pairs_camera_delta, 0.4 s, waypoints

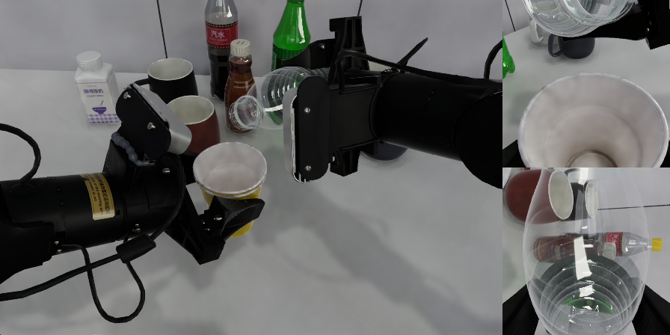R 49 -81 378, -53 -27 80, -9 -93 -37, 60. L -20 21 361, 74 -8 67, 58 57 -58, 65. Camera 398, 2 -72 -70

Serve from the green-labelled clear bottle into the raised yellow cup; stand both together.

R: position x=+20 y=+15 z=+1 rotation rx=-15.2 ry=-7.5 rz=+25.1 grip=-7 | L: position x=+0 y=+0 z=+0 grip=-6
